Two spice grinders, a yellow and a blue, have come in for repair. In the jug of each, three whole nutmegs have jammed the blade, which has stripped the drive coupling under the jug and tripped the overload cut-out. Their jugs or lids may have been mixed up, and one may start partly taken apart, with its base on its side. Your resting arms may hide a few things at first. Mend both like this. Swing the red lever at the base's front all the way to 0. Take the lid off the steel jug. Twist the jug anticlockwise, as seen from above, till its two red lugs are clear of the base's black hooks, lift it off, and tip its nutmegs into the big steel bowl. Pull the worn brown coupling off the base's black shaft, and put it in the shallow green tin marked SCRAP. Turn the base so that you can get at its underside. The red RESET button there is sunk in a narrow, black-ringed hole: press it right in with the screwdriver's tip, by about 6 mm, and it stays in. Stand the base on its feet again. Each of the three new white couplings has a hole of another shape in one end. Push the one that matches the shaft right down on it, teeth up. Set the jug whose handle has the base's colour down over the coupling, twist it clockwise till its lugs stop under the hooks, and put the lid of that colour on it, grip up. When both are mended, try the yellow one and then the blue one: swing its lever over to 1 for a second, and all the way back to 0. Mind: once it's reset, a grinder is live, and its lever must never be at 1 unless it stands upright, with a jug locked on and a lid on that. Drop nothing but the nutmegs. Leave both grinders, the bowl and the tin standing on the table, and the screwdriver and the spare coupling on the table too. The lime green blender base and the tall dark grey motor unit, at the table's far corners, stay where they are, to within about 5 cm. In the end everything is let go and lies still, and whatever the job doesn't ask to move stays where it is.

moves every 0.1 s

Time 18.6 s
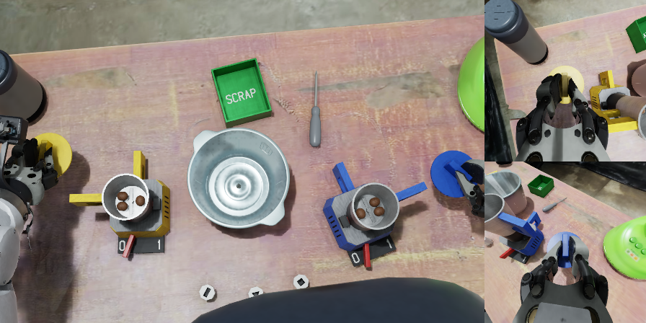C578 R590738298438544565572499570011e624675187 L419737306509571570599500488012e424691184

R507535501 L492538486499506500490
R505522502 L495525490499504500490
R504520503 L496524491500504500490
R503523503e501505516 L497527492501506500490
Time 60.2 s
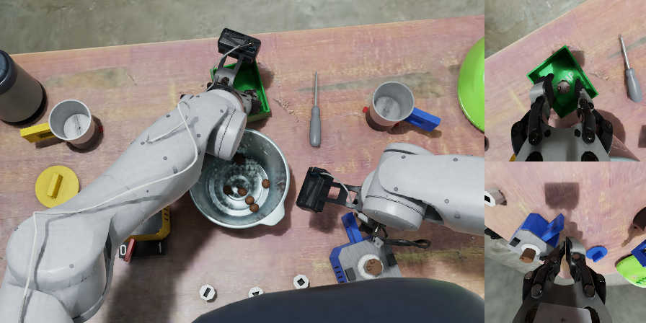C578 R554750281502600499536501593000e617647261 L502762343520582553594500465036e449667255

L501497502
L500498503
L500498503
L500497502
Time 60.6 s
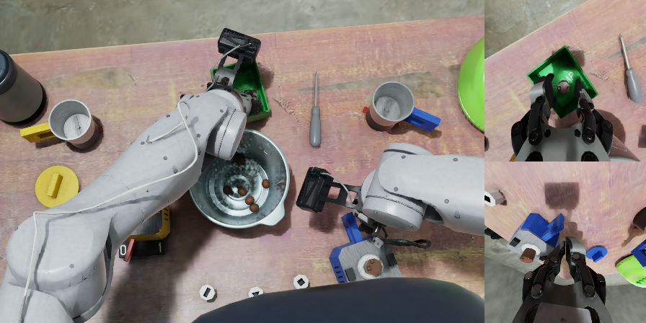C578 R554750281502600499536501593000e617647261 L502762343520582553594500465036e449667255

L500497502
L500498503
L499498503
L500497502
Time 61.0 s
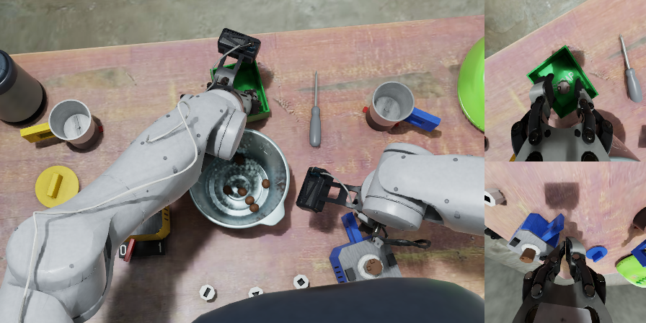C578 R554750281502600499536501593000e617647261 L502762343520582553594500465036e449667255

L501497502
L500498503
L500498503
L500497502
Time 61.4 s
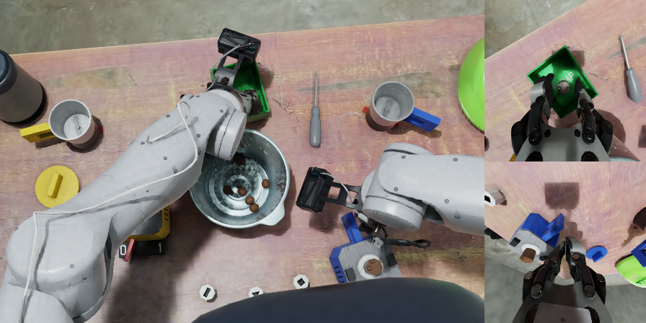C578 R554750281502600499536501593000e617647261 L502762343520582553594500465036e449667255

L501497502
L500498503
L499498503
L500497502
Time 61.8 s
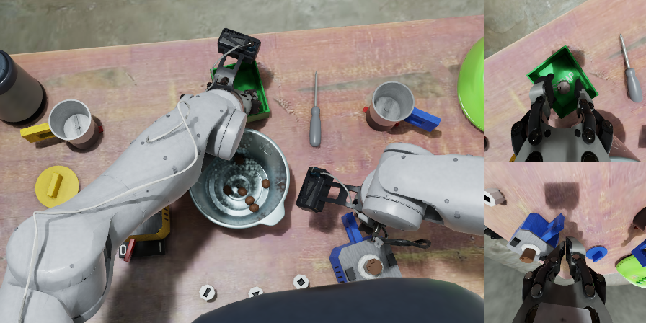C578 R554750281502600499536501593000e617647261 L502762343520582553594500465036e449667255

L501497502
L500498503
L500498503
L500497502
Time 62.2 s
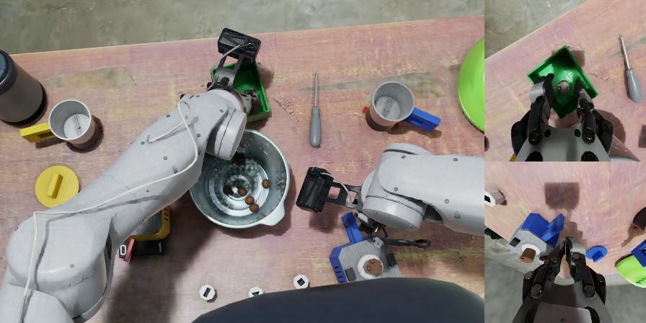C578 R554750281502600499536501593000e617647261 L502762343520582553594500465036e449667255

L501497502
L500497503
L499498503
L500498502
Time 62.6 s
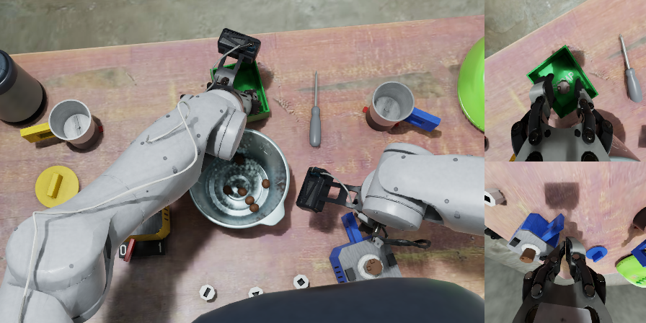C578 R554750281502600499536501593000e617647261 L502762343520582553594500465036e448667255

L501497502
L501497502
L500497503
L499498503
L500498503
L500497503
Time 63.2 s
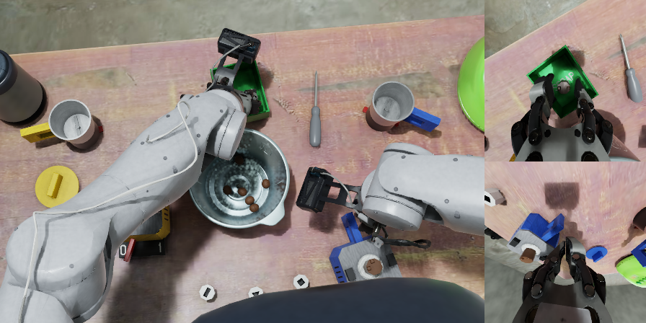C578 R554750281502600499536501593000e617647261 L502762343520582553594500465036e449667255

L501497502
L501497502
L500497503
L499498503
L499498503
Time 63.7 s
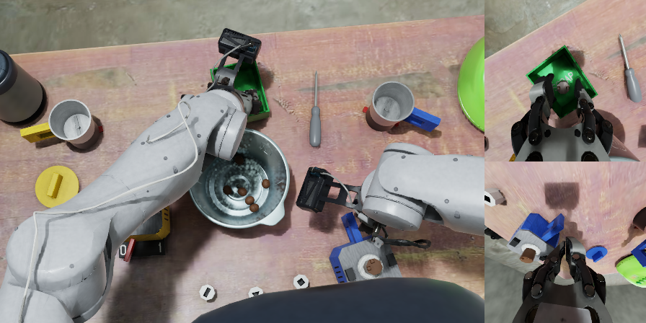C578 R554750281502600499536501593000e617647261 L502762343520582553594500465036e449667255

L500497503
L500497502
L500497502
L500497503
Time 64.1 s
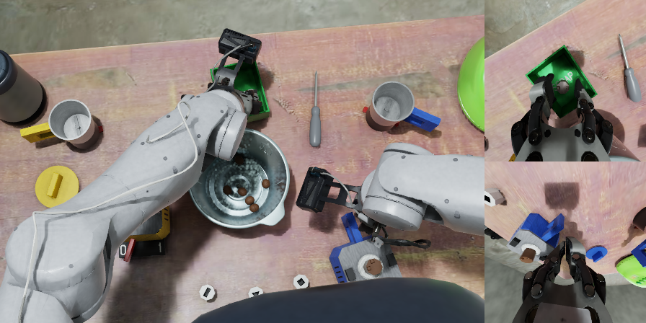C578 R554750281502600499536501593000e617647261 L502762343520582553594500465036e448667255

L500498503
L500498503
L500497502
L500497502
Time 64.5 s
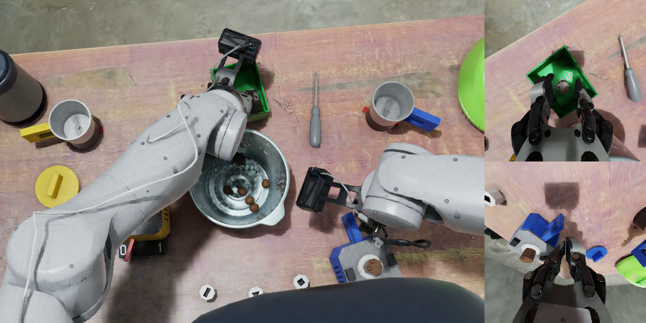C578 R554750281502600499536501593000e617647261 L502762343520582553594500465036e449667255

L500497503
L500498503
L500498503
L501497502
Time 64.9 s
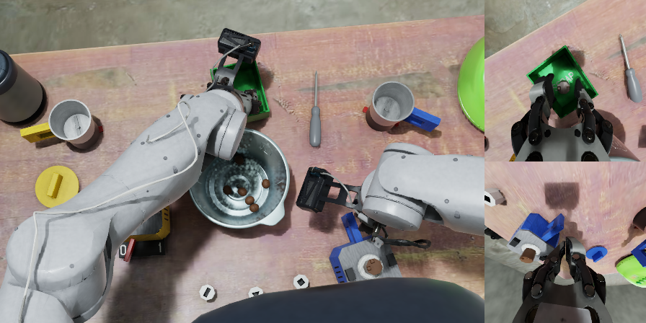C578 R554750281502600499536501593000e617647261 L502762343520582553594500465036e449667255

L500497502
L500497502
L499498503
L500498503
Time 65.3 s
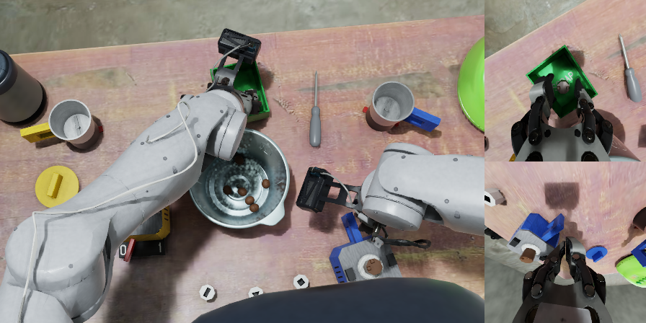C578 R554750281502600499536501593000e617647261 L502762343520582553594500465036e448667255

L500497503
L501497502
L501497502
L500498503
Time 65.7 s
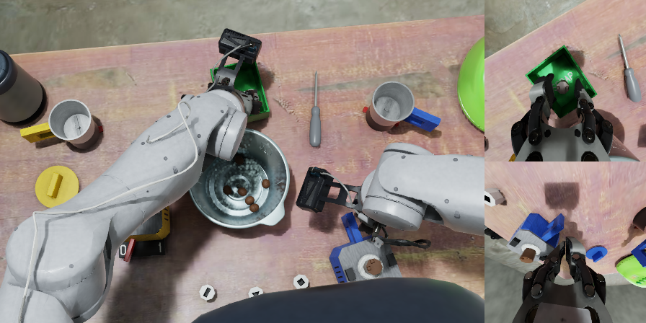C578 R554750281502600499536501593000e617647261 L502762343520582553594500465036e448667255

L499498503
L500497503
L501497502
L501497502
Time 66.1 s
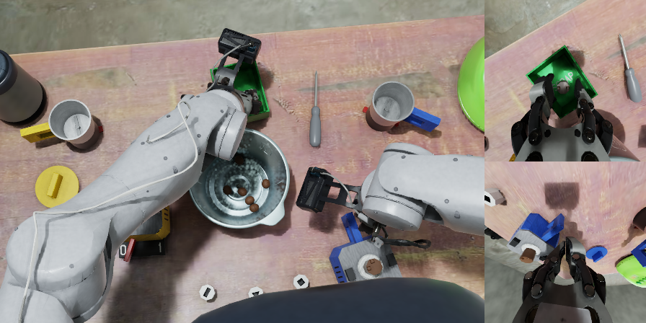C578 R554750281502600499536501593000e617647261 L502762343520582553594500465036e449667255

L500497503
L499498503
L499498503
L500497503
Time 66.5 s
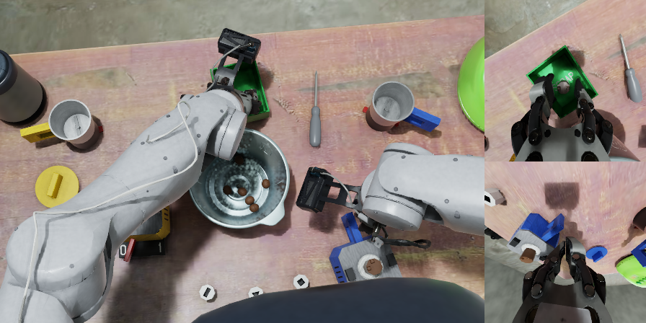C578 R554750281502600499536501593000e617647261 L502762343520582553594500465036e449667255

L500497502
L500497502
L500497503
L500498503
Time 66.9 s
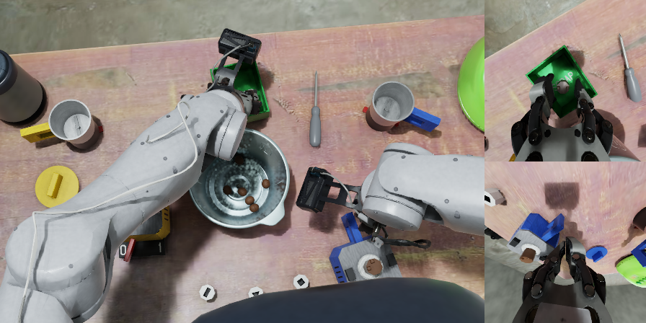C578 R554750281502600499536501593000e617647261 L502762343520582553594500465036e448667255

L500498503
L501497502
L500497502
L500497503
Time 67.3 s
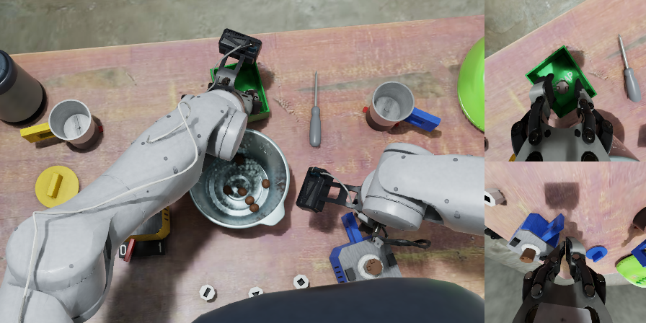C578 R554750281502600499536501593000e617647261 L502762343520582553594500465036e448667255

L499498503
L500498503
L501497502
L501497502
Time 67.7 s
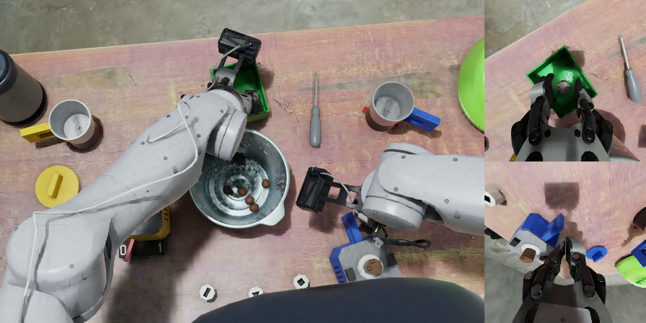C578 R554750281502600499536501593000e617647261 L502762343520582553594500465036e449667255

L500497502
L499498503
L499498503
L500498503
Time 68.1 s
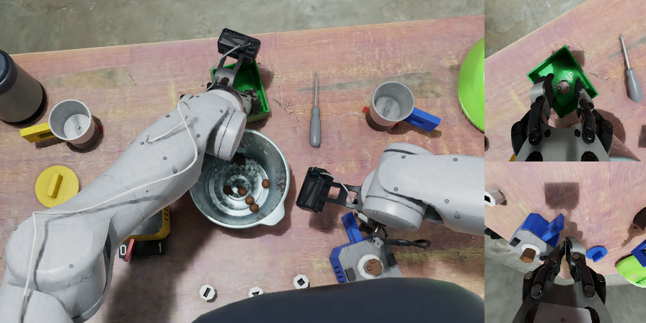C578 R554750281502600499536501593000e617647261 L502762343520582553594500465036e448667255

L501497502
L501497502
L500497502
L499498503
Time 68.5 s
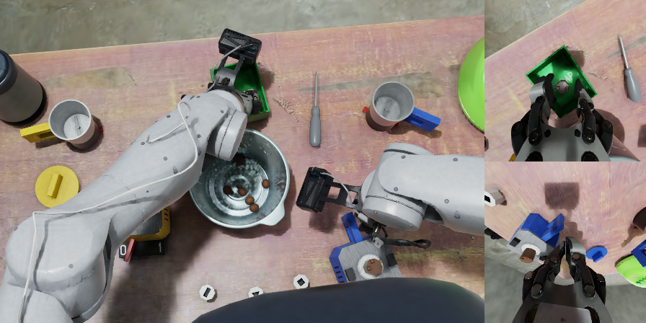C578 R554750281502600499536501593000e617647261 L502762343520582553594500465036e448667255

L499498503
L500497503
L501497502
L501497503
L500497503
L500497503
L501497502
L500498502
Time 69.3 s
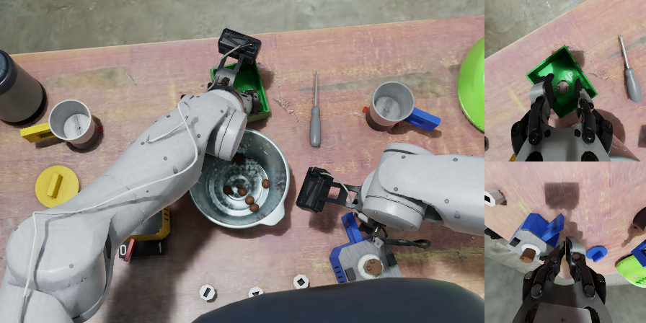C578 R554750281502600499536501593000e617647261 L502762343520582553594500465036e448667255

L500498503
L500497503
L500497503
L501497502
L500497502
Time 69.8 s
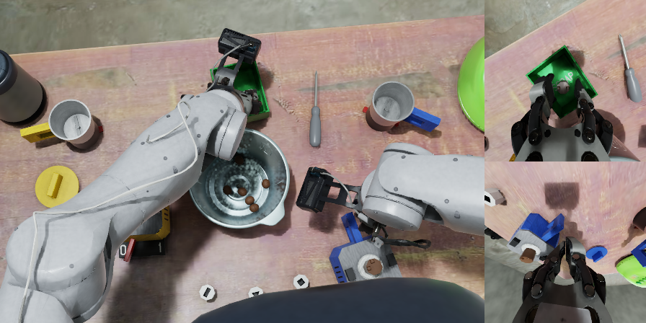C578 R554750281502600499536501593000e617647261 L502762343520582553594500465036e448667255

L500497503
L499498503
L499498503
L501497503
